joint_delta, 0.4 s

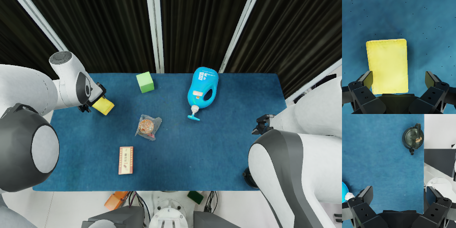R joints 0 -41 0 -154 0 113 44, 330 -248 301, 0 1 -100, -100 -2 0, 85. L joints 5 27 9 -122 -4 148 94, 555 387 43, -1 3 -100, -84 53 2, 85. Camera 193 1 835, 39 3 -92, 7 -100 0

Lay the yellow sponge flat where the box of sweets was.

L499503490506478499479499
